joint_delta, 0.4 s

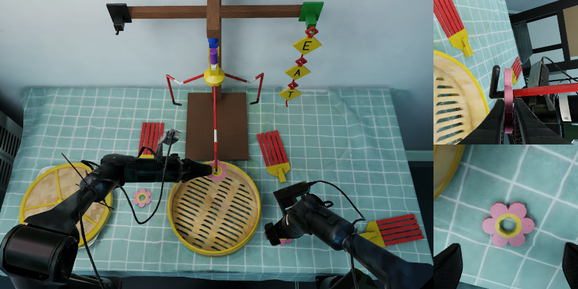R joints 35 76 -33 -2 51 19, 147 -186 70, 0 -1 -100, 31 -95 1, 77. L joints -13 94 -46 -92 64 59, 275 26 192, 12 -93 -34, -26 -36 90, 6. Camera 0 -10 949, 41 1 -91, 0 -100 -1

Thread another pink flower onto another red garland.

R500500500500500500501 L504441482503487245494
